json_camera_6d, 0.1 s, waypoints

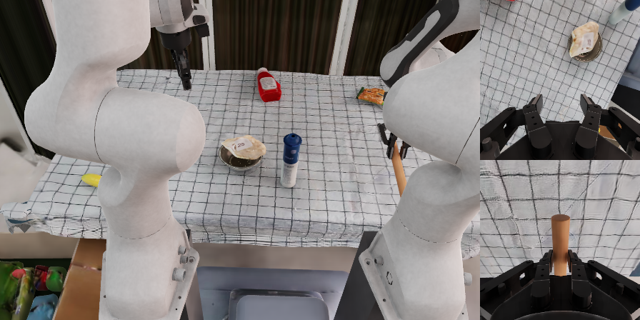R 447 -21 1189, -5 92 39, 100 8 -6, 23. L -151 -221 1127, 7 70 71, 30 67 -68, 60. Camera 903, 0 -71 -70
{"right": {"position": [0.447, -0.021, 1.189], "rotation": [0.084, -0.383, 0.920, 0.995, 0.082, -0.057], "gripper": 0.023}, "left": {"position": [-0.151, -0.221, 1.127], "rotation": [0.952, -0.261, 0.160, 0.298, 0.665, -0.685], "gripper": 0.060}}

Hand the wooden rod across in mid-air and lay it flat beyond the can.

{"right": {"position": [0.452, 0.001, 1.219], "rotation": [0.065, -0.385, 0.921, 0.998, 0.048, -0.051], "gripper": 0.000}, "left": {"position": [-0.151, -0.221, 1.131], "rotation": [0.952, -0.260, 0.162, 0.298, 0.666, -0.684], "gripper": 0.060}}
